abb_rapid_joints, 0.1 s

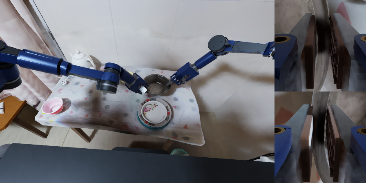R joints -8 48 -75 -49 -49 28, 538 -159 105, 1 58 -82, 0 82 58, 8. L joints 8 68 -93 -55 45 38, 487 -19 103, 37 -44 -82, -53 63 -57, 9. Torso joints 30. Base. Head 4 51. Camera 21 6 671, 62 5 -78, 7 -100 0
T_ROB_R: MoveAbsJ [-7.8,47.7,-75.2,-49.4,-49.1,28.0], vmax, fine, tool0;
T_ROB_R: g_MoveTo 8.2;
T_ROB_L: MoveAbsJ [7.7,68.5,-93.4,-55.2,44.7,37.7], vmax, fine, tool0;
T_ROB_L: g_MoveTo 8.6;
Set_torso [30.1];
Set_base [0.0,0.0,0.0];
Set_head [4.0,50.9];

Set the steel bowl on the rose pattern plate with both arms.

T_ROB_R: MoveAbsJ [-8.0,45.9,-78.8,-50.8,-47.7,29.8], vmax, fine, tool0;
T_ROB_R: g_MoveTo 1.2;
T_ROB_L: MoveAbsJ [8.1,67.9,-95.6,-53.3,45.5,35.7], vmax, fine, tool0;
T_ROB_L: g_MoveTo 1.6;
Set_head [3.9,50.8];
